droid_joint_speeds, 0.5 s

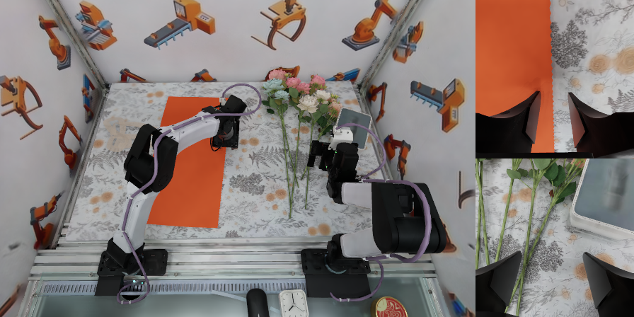R joints -1 84 19 39 5 2, 358 -330 61, 90 -11 -43, -11 -99 4, 92. L joints -36 130 101 -38 -14 -28, 417 30 27, 43 -4 -90, -7 -100 1, 40. Camera -111 -2 852, 50 -1 -87, -1 -100 1

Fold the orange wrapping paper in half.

[0.00, 0.00, 0.00, 0.00, 0.00, 0.00, 0.00, 0.00, -0.01, -0.02, 0.02, 0.00, 0.00, 0.57]
